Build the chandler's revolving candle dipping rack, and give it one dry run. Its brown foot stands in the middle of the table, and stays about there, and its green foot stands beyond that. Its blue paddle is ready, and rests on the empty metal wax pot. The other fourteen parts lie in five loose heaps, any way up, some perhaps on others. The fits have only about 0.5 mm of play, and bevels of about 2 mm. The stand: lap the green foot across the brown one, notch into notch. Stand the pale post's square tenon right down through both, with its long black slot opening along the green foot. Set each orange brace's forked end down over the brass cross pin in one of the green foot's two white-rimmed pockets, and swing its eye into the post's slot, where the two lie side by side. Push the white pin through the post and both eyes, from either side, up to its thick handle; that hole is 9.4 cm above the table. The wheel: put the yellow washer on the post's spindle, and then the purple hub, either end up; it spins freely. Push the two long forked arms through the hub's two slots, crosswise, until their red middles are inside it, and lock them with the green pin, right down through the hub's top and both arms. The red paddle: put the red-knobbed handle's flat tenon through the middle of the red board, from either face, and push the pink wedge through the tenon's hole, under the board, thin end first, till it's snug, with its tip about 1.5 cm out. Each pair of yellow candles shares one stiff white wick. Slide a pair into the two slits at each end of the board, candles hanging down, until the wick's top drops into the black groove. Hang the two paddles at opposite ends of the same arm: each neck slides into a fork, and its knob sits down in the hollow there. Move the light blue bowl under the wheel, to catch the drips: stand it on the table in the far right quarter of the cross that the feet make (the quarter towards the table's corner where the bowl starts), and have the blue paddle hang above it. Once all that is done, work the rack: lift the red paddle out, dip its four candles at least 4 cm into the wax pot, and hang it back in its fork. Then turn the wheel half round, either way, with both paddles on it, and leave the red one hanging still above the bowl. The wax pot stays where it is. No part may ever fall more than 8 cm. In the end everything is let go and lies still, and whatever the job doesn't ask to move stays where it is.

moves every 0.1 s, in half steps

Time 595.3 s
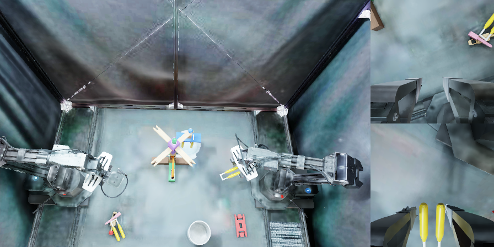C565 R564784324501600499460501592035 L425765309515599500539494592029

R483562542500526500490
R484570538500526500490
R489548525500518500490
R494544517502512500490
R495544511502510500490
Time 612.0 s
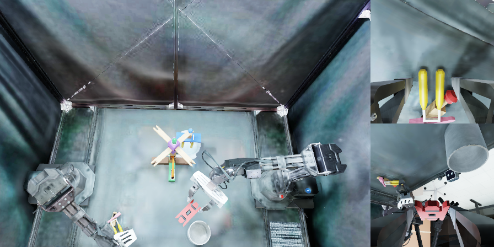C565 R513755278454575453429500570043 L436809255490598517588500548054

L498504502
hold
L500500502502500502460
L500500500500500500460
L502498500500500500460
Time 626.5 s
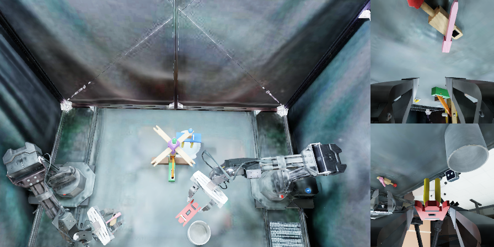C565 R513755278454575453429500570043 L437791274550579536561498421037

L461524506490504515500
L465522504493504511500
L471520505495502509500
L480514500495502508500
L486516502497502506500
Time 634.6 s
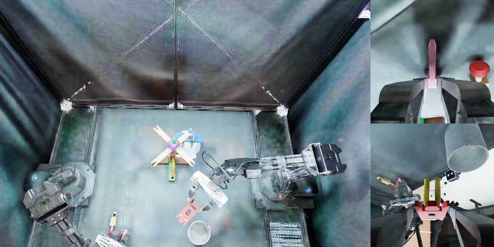C565 R513755278454575453429500570044 L442809260522584550591501458011

L507498491
L507498493
L507498493
L505498492
L504498496
hold
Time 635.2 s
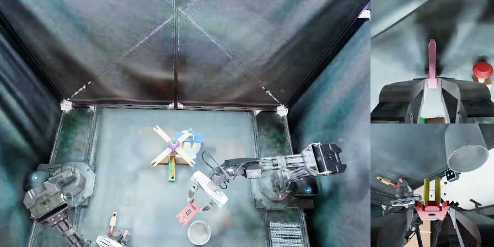C565 R513755278454575453429500570044 L443808259523584549591500459011

hold
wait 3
L500500500500498500514
L500500500500498500513
L498500500500500502510
hold
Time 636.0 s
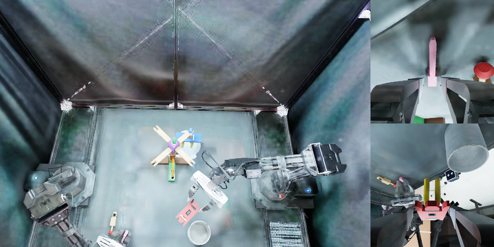C565 R513755278454575453429500570044 L443808259522584549592499460023

hold
hold
hold
hold
hold
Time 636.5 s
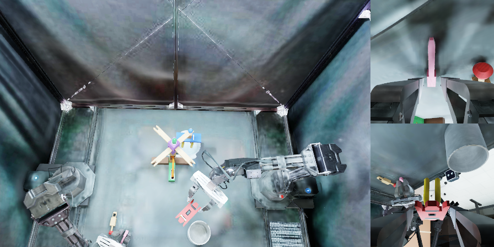C565 R513755278454575453429500570044 L443809259522584550591500460023

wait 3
L498486496
L497474492
L485458492502492498500
L473448493502488496500
L454454501505478494516
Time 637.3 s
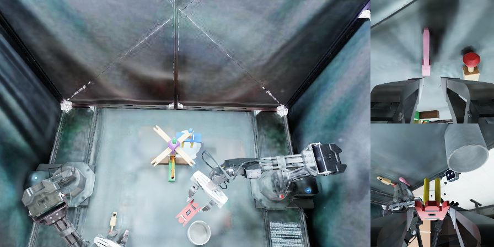C565 R513755278454575453429500570044 L440803259518582554594502465026

L445464508507472495516
L453474509507476495509
L459482509506480497507
L465486510504482496506
L466490512504482496500
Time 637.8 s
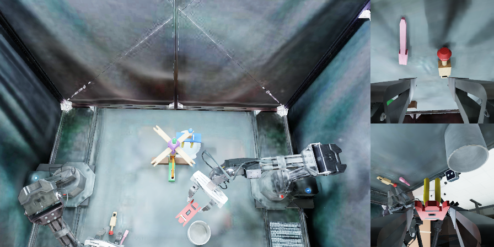C565 R513755278454575453429500570044 L431799262510579561598501482043

L471492511504486496500
L475494509504490498500
L479500510504494498500
L485506510
L487510511
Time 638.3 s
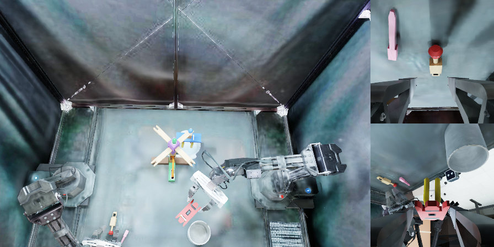C565 R513755278454575453429500570044 L428799263507577563599500489043

L489514511502498500500
L489512511
L491508509
L491506507
L491506505
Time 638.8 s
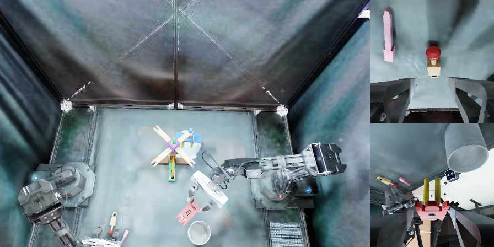C565 R513755278454575453429500570044 L427800264507577563599500489043

L493506505
L493504507
L496504504
L496504504
L498502502
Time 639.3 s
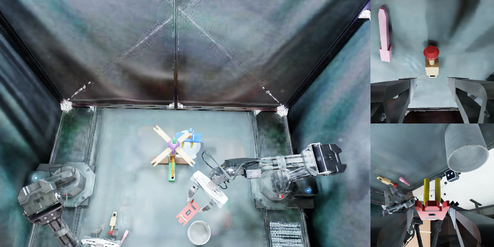C565 R513755278454575453429500570044 L426800265506577564599500490043

hold
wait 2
L500506502
L500512504
L502512504
L501512506
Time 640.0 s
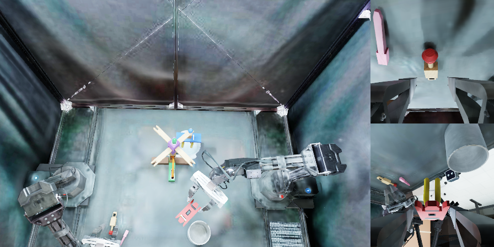C565 R513755278454575453429500570044 L426802265506577564599500489043

L503514506
L503514506
L505512507
L503514506
L503514508
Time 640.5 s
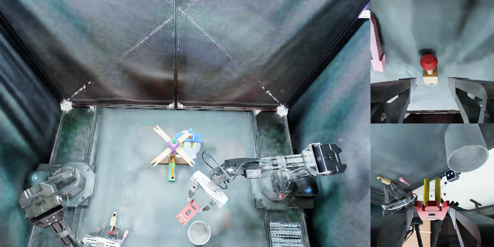C565 R513755278454575453429500570044 L426805266507577564599500489043

L503514508
L505514511
L505512509
L505512511
L505510509
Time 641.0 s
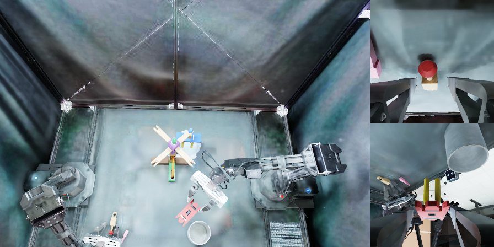C565 R513755278454575453429500570044 L426808267507577564599500489043

L505506507
L506502505
L506500505
L504500504
L504502504
L504500504
